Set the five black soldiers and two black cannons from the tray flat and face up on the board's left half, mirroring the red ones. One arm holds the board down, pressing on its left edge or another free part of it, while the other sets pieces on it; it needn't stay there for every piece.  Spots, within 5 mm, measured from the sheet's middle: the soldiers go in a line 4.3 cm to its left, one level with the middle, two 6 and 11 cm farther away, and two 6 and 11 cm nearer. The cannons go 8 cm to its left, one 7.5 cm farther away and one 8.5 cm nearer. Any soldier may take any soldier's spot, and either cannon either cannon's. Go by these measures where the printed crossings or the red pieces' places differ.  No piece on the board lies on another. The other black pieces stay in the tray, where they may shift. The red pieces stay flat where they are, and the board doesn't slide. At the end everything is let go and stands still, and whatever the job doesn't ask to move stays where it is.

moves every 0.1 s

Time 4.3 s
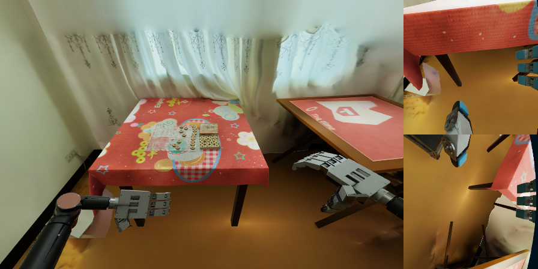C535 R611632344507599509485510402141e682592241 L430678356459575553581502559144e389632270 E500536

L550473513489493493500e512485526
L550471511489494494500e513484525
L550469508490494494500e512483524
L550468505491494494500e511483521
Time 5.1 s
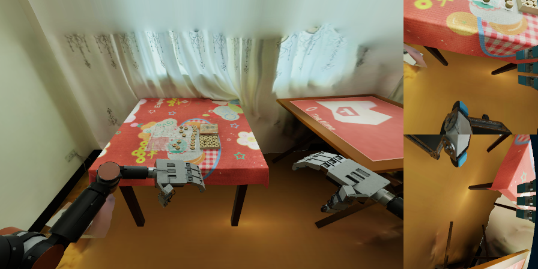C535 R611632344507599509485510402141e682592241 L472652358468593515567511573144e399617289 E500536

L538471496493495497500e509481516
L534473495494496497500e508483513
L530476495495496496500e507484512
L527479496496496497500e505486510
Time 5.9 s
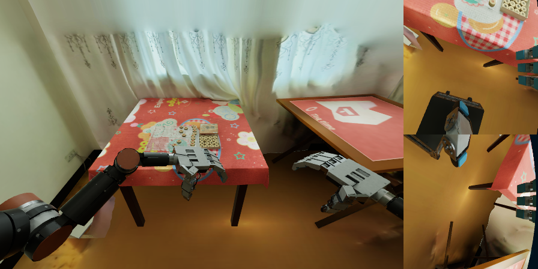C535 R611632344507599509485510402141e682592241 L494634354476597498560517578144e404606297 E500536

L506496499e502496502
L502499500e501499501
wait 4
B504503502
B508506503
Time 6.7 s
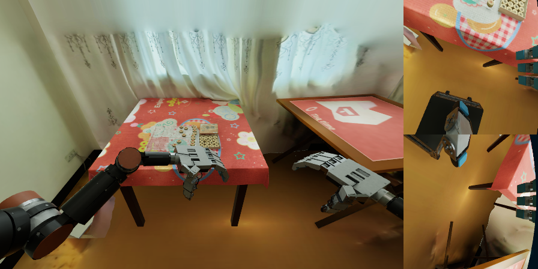C535 R611632345507599509485510402141e682592241 L495634354476597498560517578144e404605298 E500536

B512509503
B515511503
B517512504
B517512504
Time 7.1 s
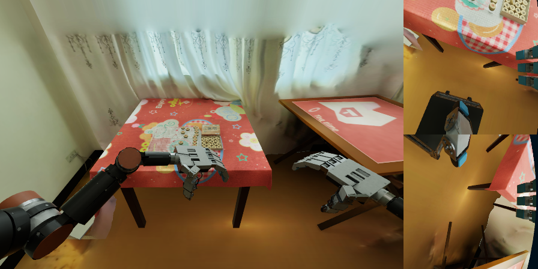C536 R611636345507599509485510402141e683595242 L496638354476597498560517579144e405609298 E500536

B517512504
B517512504
B517512503
B517513503
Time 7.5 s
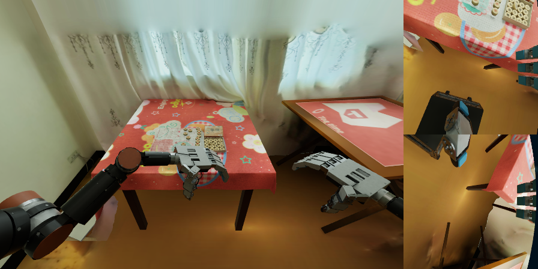C535 R612634344507599509484510402141e683594240 L496636355476597498560517578144e405607298 E500536

B517513503
B517513504
B517512504
B517512504
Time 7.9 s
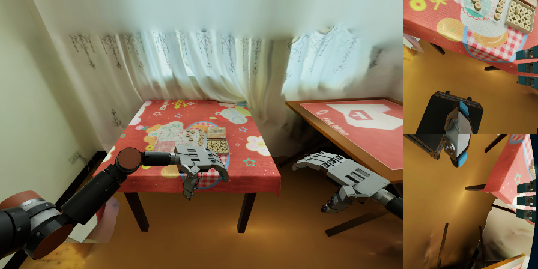C536 R610635338507599509484510402141e681595234 L495637348475597498560517578144e404608292 E500536

B517512504
B517512503
B517512503
B517512504
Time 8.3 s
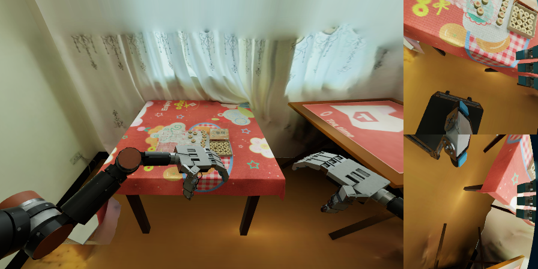C535 R611634342507599509484510402141e682593238 L496636353475597498560517578144e404607297 E500536

B517512504
B517512504
B517513504
B517513503
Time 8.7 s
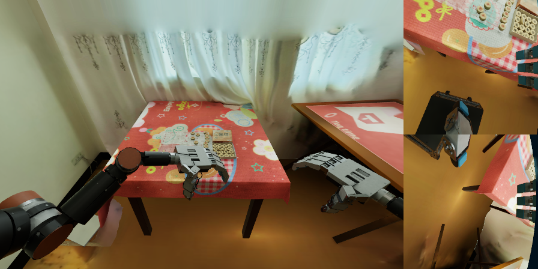C535 R608635347507599509485510402141e679595243 L492637357476597498560517578144e401608300 E500536

B517513503
B517512504
B517512504
B517512504
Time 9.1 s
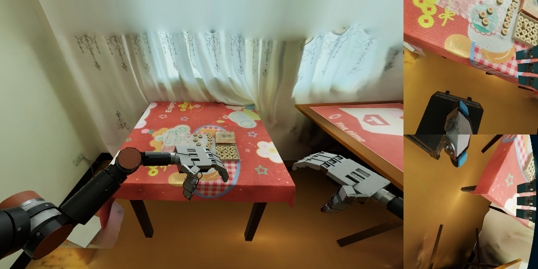C535 R610629340507599509484510402141e681589237 L495631350475597498560517578144e404602294 E500536

B517512504
B517512503
B517512503
B517512504
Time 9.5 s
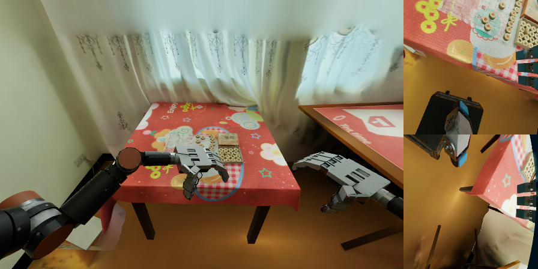C535 R609635345507599509485510402141e681595241 L494637354476597498560517578144e403608298 E500536

B517512504
B517512504
B517512504
B517513503
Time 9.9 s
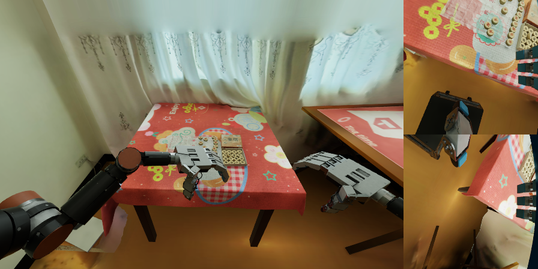C535 R610629345507599509483510402141e680589240 L495631356475597498561517577144e403602301 E500536

B517513503
B517513503
B517512504
B517512504
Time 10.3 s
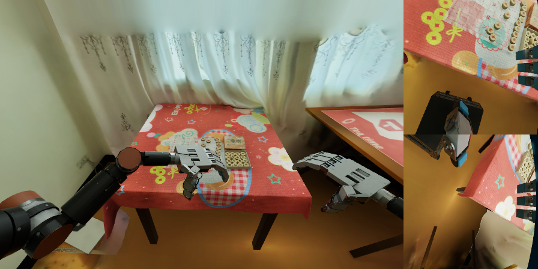C535 R609631344507599509486510402141e681591242 L493633353476597498559517579144e403604295 E500536

B517512504
B517512504
B517512504
B517512503
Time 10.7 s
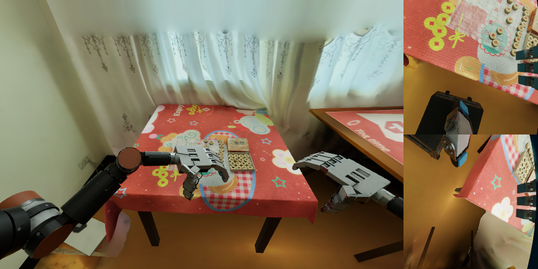C536 R610635347507599509485510402141e682595243 L495637356476597498560517578144e404608300 E500536

B517512503
B517512504
B517512504
B517512504
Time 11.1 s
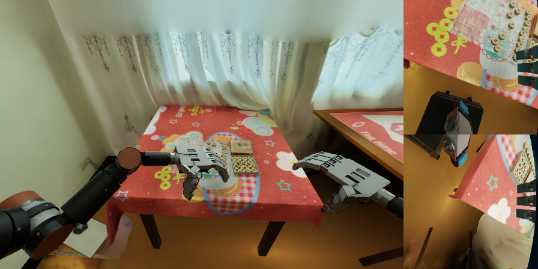C535 R608634342507599509484510402141e679594238 L492636352475597498560517578144e401607296 E500536

B517512504
B517513503
B517513503
B517513503
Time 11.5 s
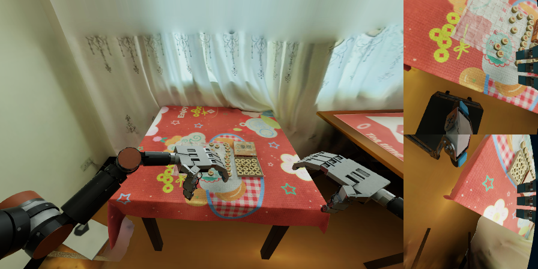C535 R610634345507599509484510402141e680593240 L494635355475597498561517578144e403607300 E500536

B517512504
B517512504
B517512504
B517512504
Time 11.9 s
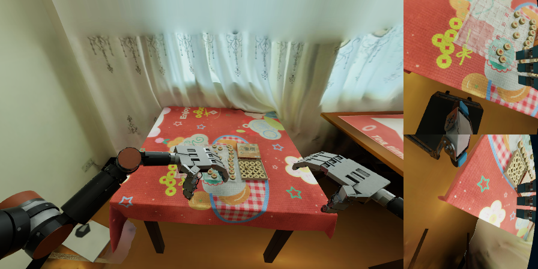C535 R610632345507599509485510402141e681592242 L495634355475597498560517578144e404605299 E500536

B517512503
B517512503
B517512504
B517512504
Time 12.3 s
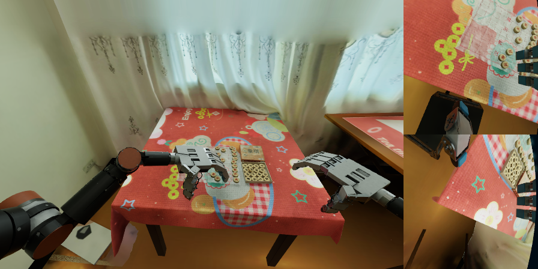C535 R611632340507599509484510402141e682592236 L496634351475597498560517578144e404605295 E500536

B517512504
B517512504
B517512504
B517512503
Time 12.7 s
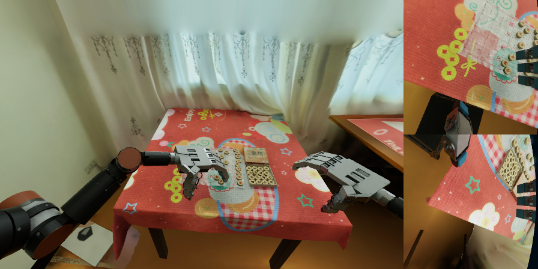C536 R610635340507599509484510402141e681595236 L495637351475597498560517578144e404608295 E500536

B517512503
B517512503
B517512504
B517512504
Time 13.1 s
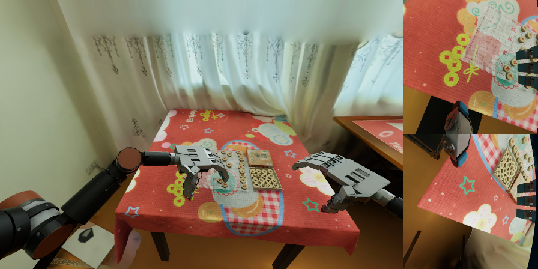C535 R609634344507599509484510402141e679594240 L493636354475597498561517578144e402607299 E500536

B517513504
B517513504
B517513504
B517512503
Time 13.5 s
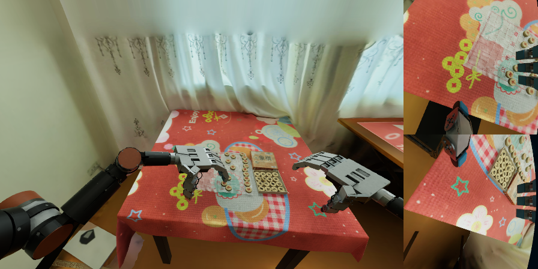C535 R613633341507599509485510402141e684593238 L497635351475597498560517578144e406606294 E500536

B517512503
B517512503
B517512504
B517512504
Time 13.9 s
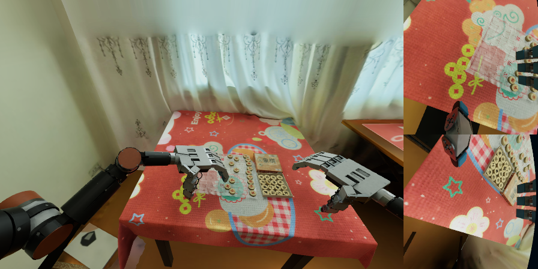C535 R606631339507599509483510402141e675591234 L491633351475597498562517577144e399604297 E500536

B517512504
B517512504
B517512504
B517512503
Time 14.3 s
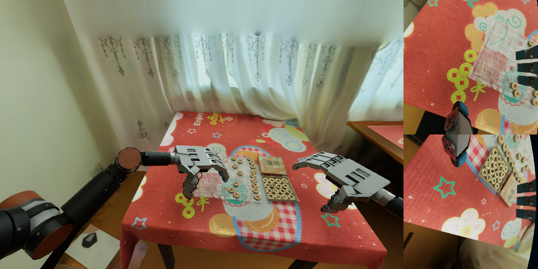C535 R612634343507599509484510402141e682593238 L496635354475597498561517578144e405607298 E500536

B517512503
B517512503
B517512504
B517512504
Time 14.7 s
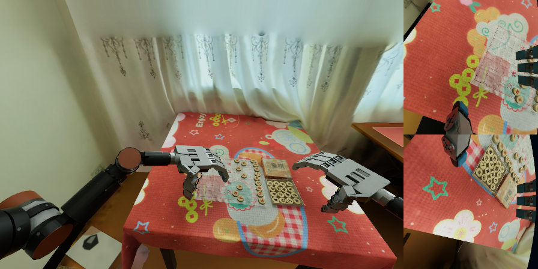C535 R610634344507599509485510402141e682593241 L495636354476597498560517578144e404607297 E500536

B517512504
B517512504
B517512504
B517512504
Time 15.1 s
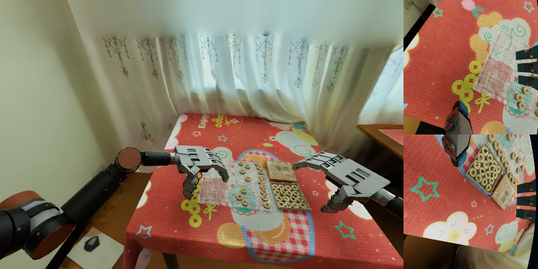C536 R609635343507599509483510402141e679595238 L494637354475597498561517577144e402608299 E500536

B517512503
B517512503
B517512503
B517512504
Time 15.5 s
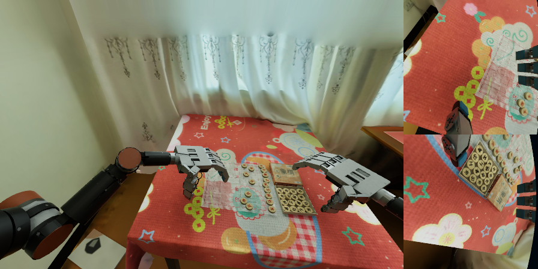C535 R611634350507599509484510402141e681594246 L495636360475597498560517578144e404607304 E500536

B517512504
B517512504
B517512504
B517512503
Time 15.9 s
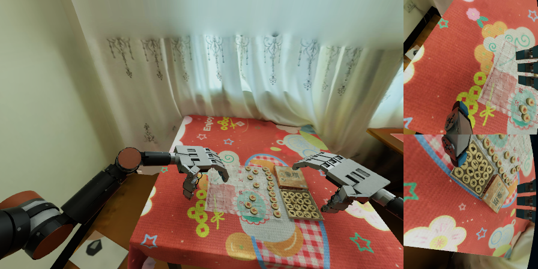C535 R611631341507599509485510402141e682590238 L495632351475597498560517578144e404603294 E500536

B517512504
B517512504
B517512504
B518512503
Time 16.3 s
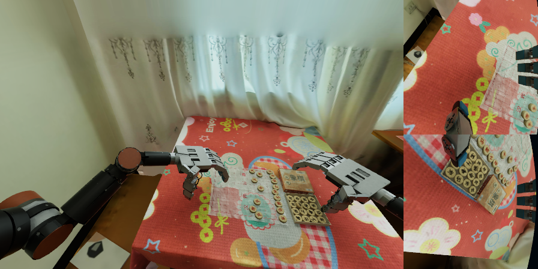C536 R615630345507599509485510402141e687590242 L499632354476597498560517579144e409603298 E500536

B518512503
B517512504
B513510503
B509507502
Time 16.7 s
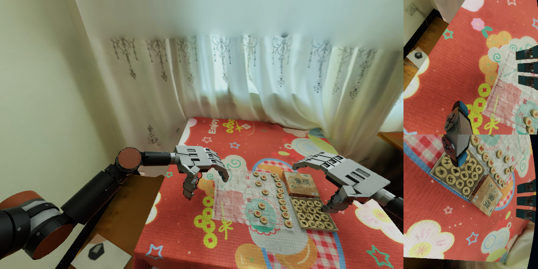C535 R609635343507599509484510402141e680595239 L494637354475597498560517578144e403608298 E500536

B505504501
hold
hold
hold
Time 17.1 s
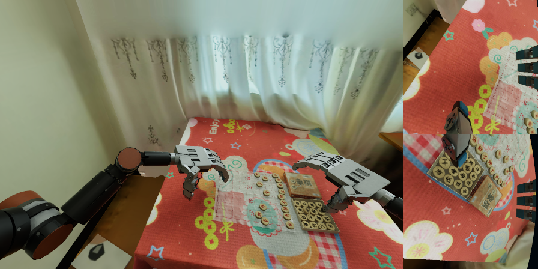C535 R611634343507599509484510402141e682594239 L496636353475597498560517578144e404607297 E496537

E340552
E340552
E387518
E458502
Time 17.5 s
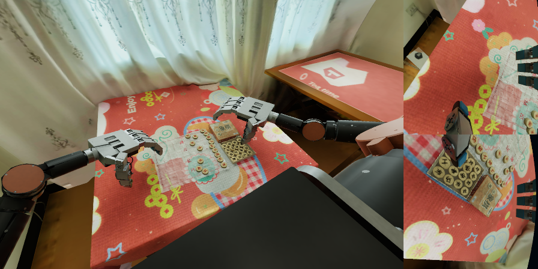C546 R538635384501599512537510408141e653594331 L434636333480597486511517598144e385607238 E469546

E493501
hold
hold
R498502498500499500460 L498504495499500499500
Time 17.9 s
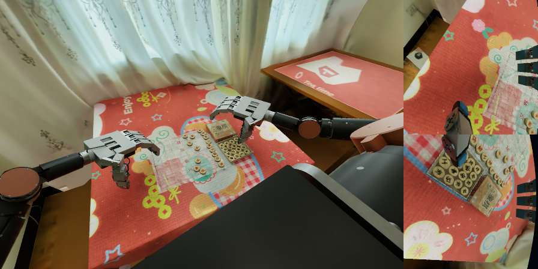C546 R535635384501599512540510409119e651594335 L432637331481597485509517598144e385608235 E468546

R497504496500499501460 L496507491
R497505495500499500460 L495509490
R498504496500499500460 L497506494
R498503496500500500485 L497506494
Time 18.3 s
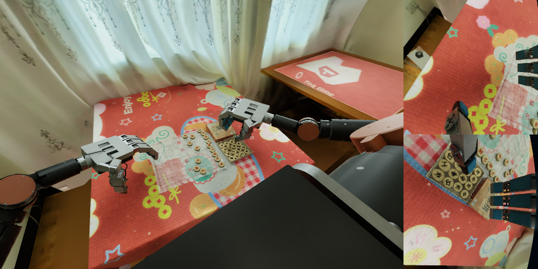C546 R534636383500599511541511409052e650595335 L430639328481597484509518598144e383610232 E468546

R498504496500500500479 L496508491
R496505495499499501500 L496509491
R498504497 L497506494
R498504496 L499506497
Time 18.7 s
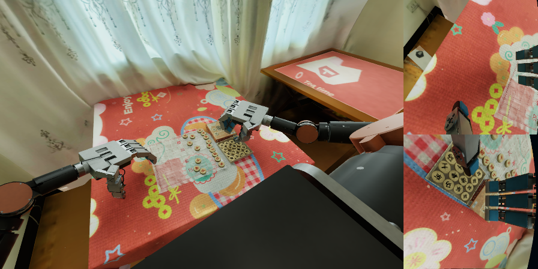C546 R533638381500599512541511409030e649597335 L429642325481597485509517598144e381613229 E468546

R496506494500499500500 L500507499
R496505494 L500506500
R497504495500499500500e498509496 L500504500
R497505495e499509495 L500503500
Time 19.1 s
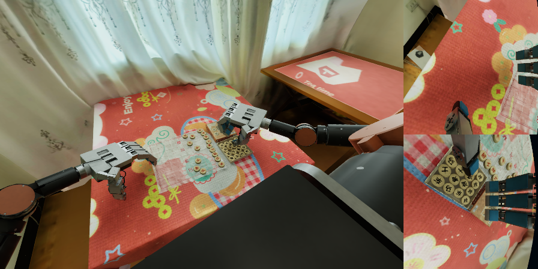C546 R531640379500599512543511410030e649599334 L429644324481597484509518598144e382614228 E468546

R498504496 L500503500
R498504496500499500500 L500502500
R498504497
R498503498
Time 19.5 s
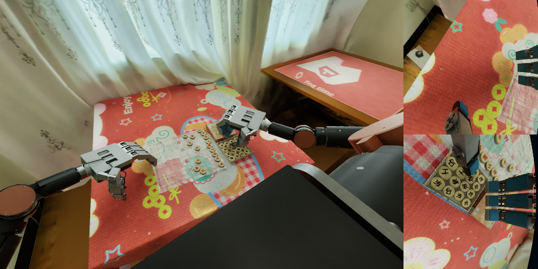C546 R530641377500599512543511411030e648600333 L429645324481597484509518598144e382614228 E468546

R498503497
R498503497
R499502497500499500500
R499502497
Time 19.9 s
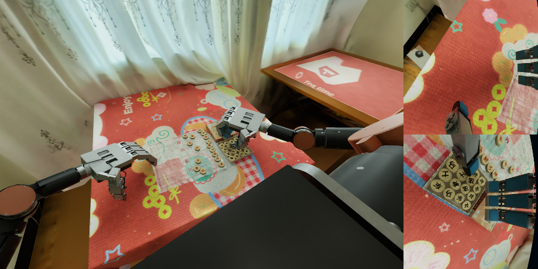C546 R530642376500599512544511411030e648601333 L429645324481597484509518598144e382614228 E468546

R499502499e499506497
R499502499e499506496
R499501499
R499501498
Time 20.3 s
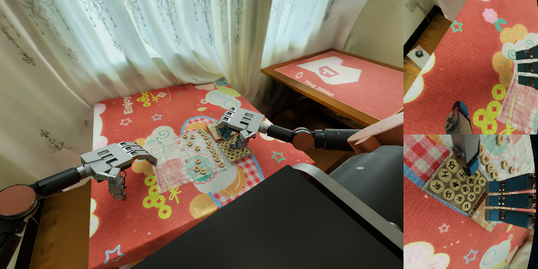C546 R529643376500599512544511411030e647602332 L429645324481597484509518598144e382615228 E468546

R499502498
R499502498500499500500
R499502498
R499502499
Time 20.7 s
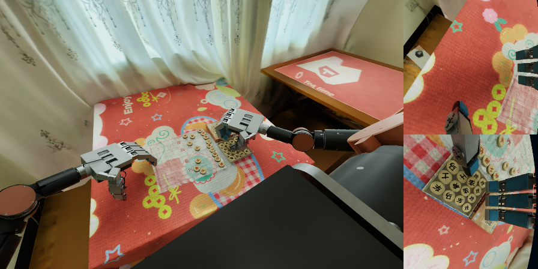C546 R529644375500599512545511411030e647603332 L429645324481597484509518598144e382615228 E468546

R499502499
R499501499
R499501498
R499502498
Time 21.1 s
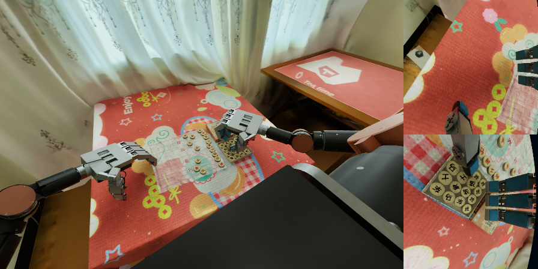C546 R528644374500599512545511411030e647603332 L429645324481597484509518598144e382615228 E468546

hold
hold
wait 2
R500504502500499500494 L500504502
R501508503500499500494 L500508504
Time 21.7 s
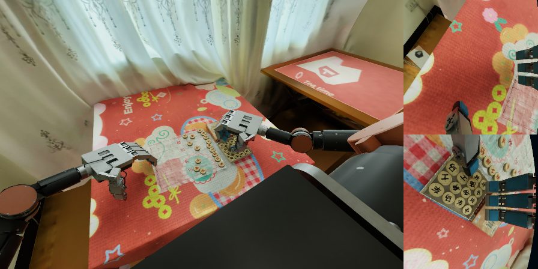C546 R528646374499599512546511412028e647603333 L429646325481597485509517598144e382615228 E468546

R501509505 L500506502
R500509504 L500503500
R501509503 L500503500
R501509503 L500503500
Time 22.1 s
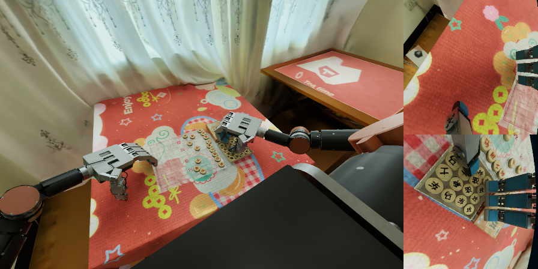C546 R529650376499599512546511412026e646603334 L429648325481597484509518598144e383615228 E468546

R500507502
R500505501
R500503500
R500502500
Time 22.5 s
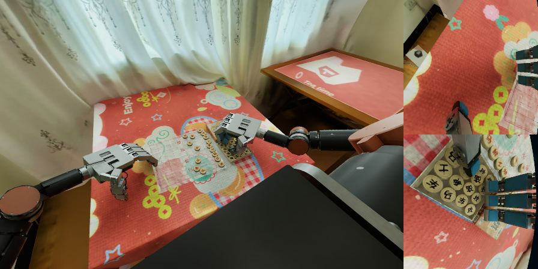C546 R528651376499599512546511412025e645603334 L429648325481597484509518598144e383615228 E468546

hold
R500502500
R500501500500500500488
R500501500500500500489
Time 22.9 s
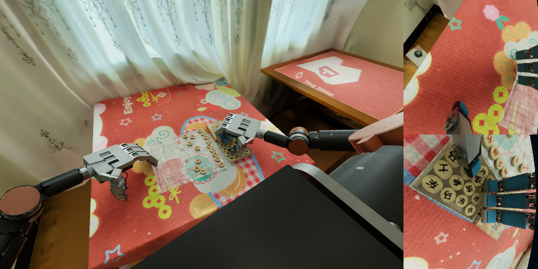C546 R528652376499599512546511412015e645603334 L429648325481597484509518598144e383615228 E468546

hold
hold
hold
hold
R500498500
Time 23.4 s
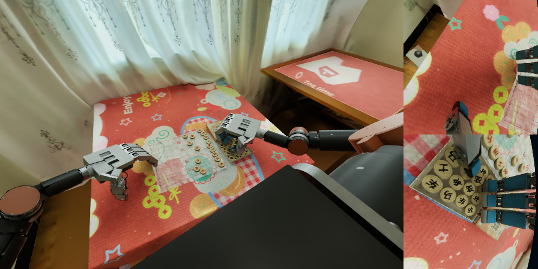C546 R528652376499599512546511412015e645603334 L429648325481597484509518598144e383615228 E468546

R501496500
R500495500
R500494500
R500493500
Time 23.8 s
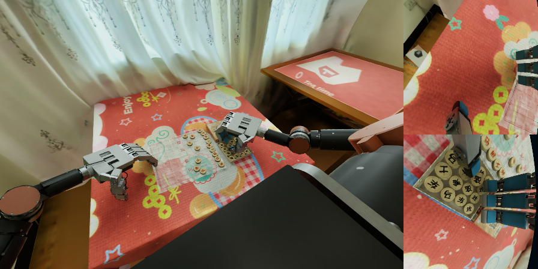C546 R529650376499599512546511412015e646602334 L429648325481597484509518598144e383615228 E468546

R500493501
R505497498
R509500496
R510501496
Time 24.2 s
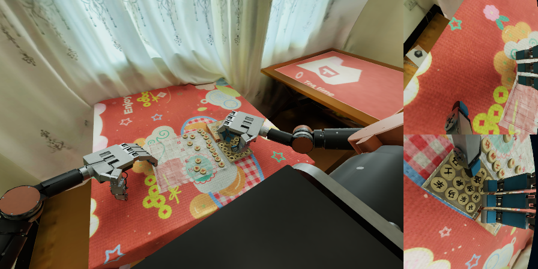C546 R531648375499599512546511412015e648600333 L429648325481597484509518598144e383615228 E468546

R510501496
R511501495
R510501495e508496493 Le495498500
R506501498e504500494 Le495498500
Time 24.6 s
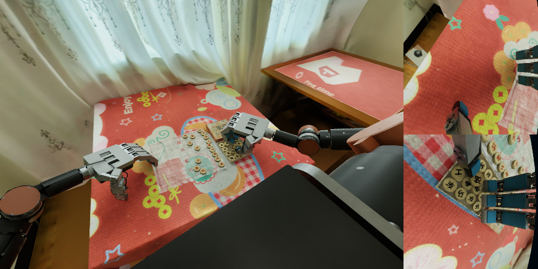C546 R535648373499599512546511412015e651598331 L429648325481597484509518598144e382615228 E468546

R502502500
R500504500
R500503500
hold
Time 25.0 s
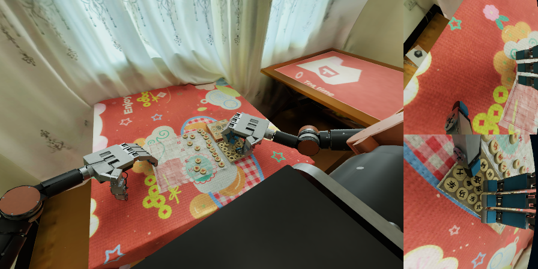C546 R535649373499599512546511412015e651598331 L429648325481597484509518598144e382615228 E468546

R500500500500500500513
R500500500500500500513
R500500500500500500505
hold
